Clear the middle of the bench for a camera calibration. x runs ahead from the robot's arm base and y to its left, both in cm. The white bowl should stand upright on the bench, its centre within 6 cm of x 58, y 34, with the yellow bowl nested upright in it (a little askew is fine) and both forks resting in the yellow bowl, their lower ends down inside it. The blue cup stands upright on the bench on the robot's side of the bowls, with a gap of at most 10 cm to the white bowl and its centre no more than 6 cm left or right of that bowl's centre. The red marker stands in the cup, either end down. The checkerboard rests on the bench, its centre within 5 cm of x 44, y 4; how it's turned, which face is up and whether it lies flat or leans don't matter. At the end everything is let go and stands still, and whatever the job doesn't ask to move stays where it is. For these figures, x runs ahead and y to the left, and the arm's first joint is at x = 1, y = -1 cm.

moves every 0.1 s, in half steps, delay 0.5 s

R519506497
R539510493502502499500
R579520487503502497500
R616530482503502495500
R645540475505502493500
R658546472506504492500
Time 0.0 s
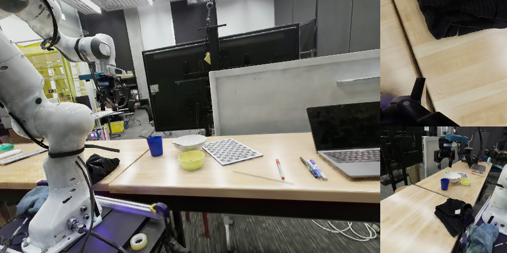C514 R399528480489599490415496552088e390439370

R664548472506502492500
R665548471506502492500
R665548471505502490500
R664548472505502490500
R661548472505502490500
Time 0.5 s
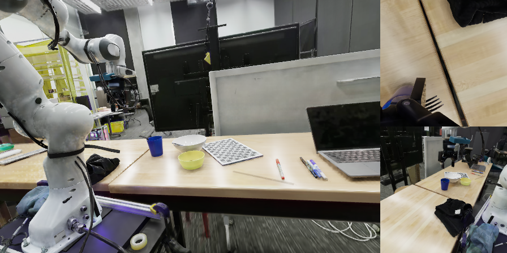C514 R418532478490599493416496555088e391438371

R661548472503502492500
R651542476503502492500
R643538479502500493500
R623530486502500493500
R608524491499498493500
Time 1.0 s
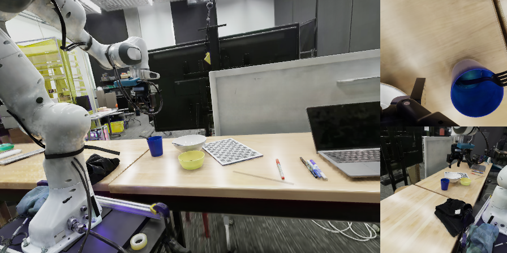C514 R448540473495600497419497558088e394437376

R583518495499498493500
R565512496499498496500
R543506497
R530502498
R520498499
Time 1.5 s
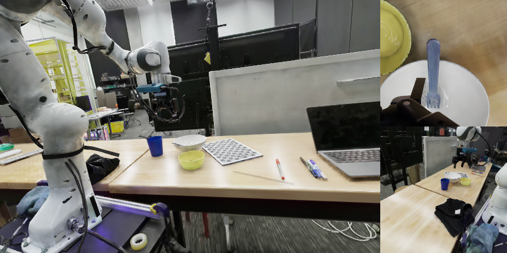C514 R472547468498600500420498560088e400436383

R514498498
R514498498
R513498497
R511498498
R509500498
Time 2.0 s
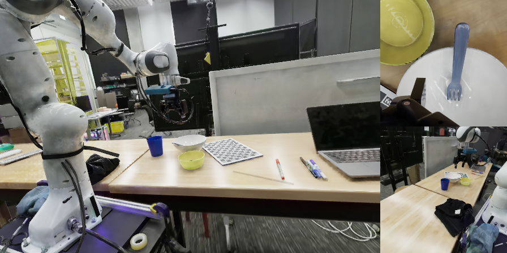C514 R479549468498600500421499561088e404436388

R504500499
hold
hold
hold
hold
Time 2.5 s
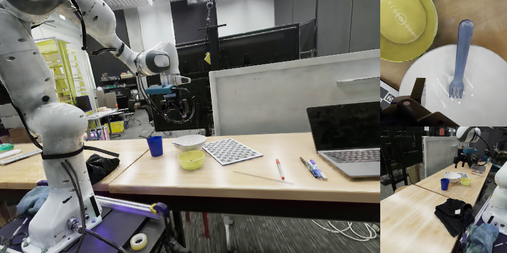C514 R480549468499600500420499560088e404436388

R491524489500500500478
R483550478500502500478
R475574468500502500460
R471584464500504500469
R474566470500502500479
R482558479502502499487
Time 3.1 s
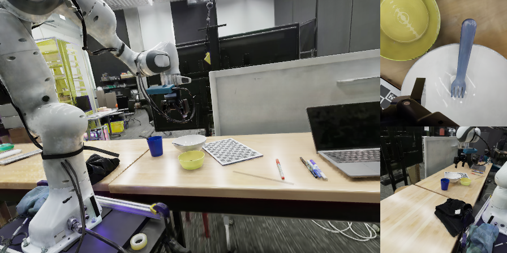C514 R481549468500600500420500560085e404436388

R485550486
R488546489
R489544491
R491538492
R492532494
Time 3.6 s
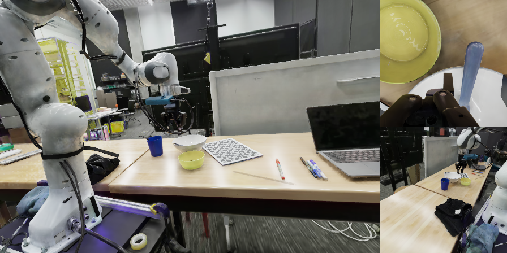C514 R478561464500600499420500560044e406437390

R492526494
R492524494
R491522492
R489524494
R489518494
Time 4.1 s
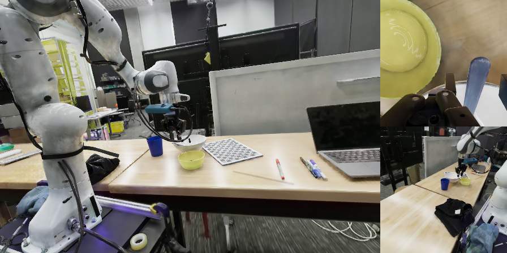C514 R478569463501600500420501560042e408437393

R489512494
R490506495
R489504496
R489502496
R489502496
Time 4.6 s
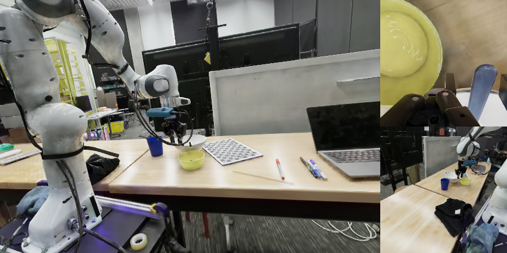C514 R478572463501600499420501560042e409437395

R489502496
R490500498
R492498499
R494496502
R496494501
R497494503
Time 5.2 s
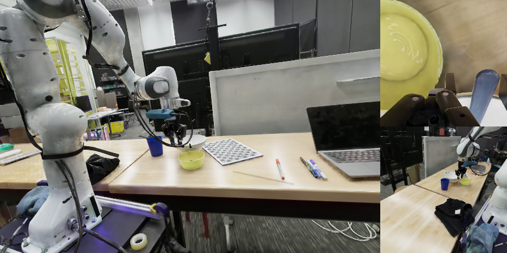C514 R477573462501600499420501560042e410437396

R497496500
hold
hold
hold
hold
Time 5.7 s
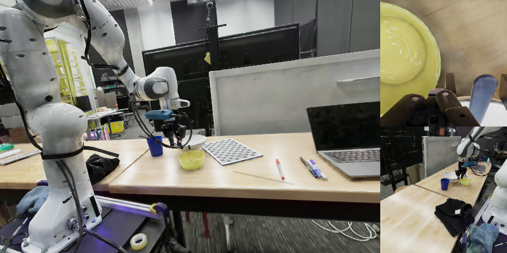C514 R477573462500600500421500561042e409437395

hold
R500500500498500501460
R500500500498500501460
R500500500498500501461
R500500500498500501471
R500500500498500501481
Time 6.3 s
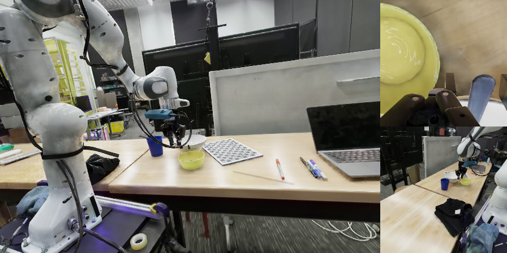C514 R476573462500600501421500561042e409437394

R500500503498500501483
R498500501498500501483
R500500503498500501483
R501500502
hold
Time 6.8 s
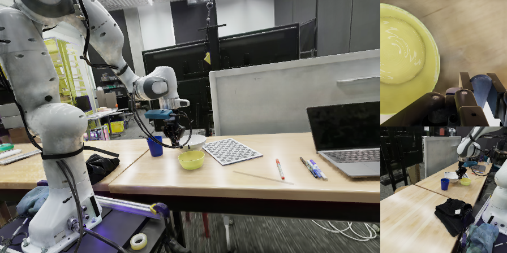C514 R476573462500600501421500561018e409437394

hold
hold
R503472503
R503442503
R503414500
R502396499
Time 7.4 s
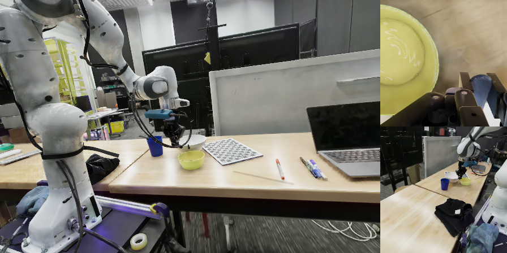C514 R476573462500600500421500561018e409437394

R499388496
R498386494
R499420493
R499452493499502493490
R501482492498502494490
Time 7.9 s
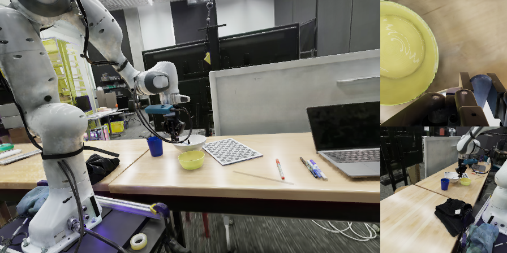C514 R477565463498600499421499561018e407437391

R501496492495502494490
R502500493495502494490
R503500495496502493490
R505500493496502493490
R505500493
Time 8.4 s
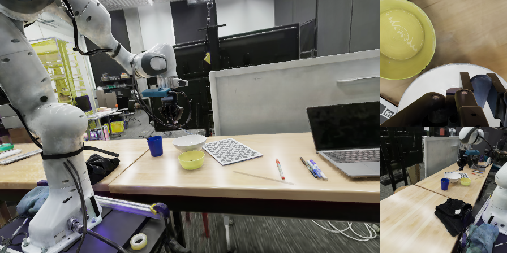C514 R476550463497600502420497561018e401436383

R503500492
R502500493
R502500496
hold
hold
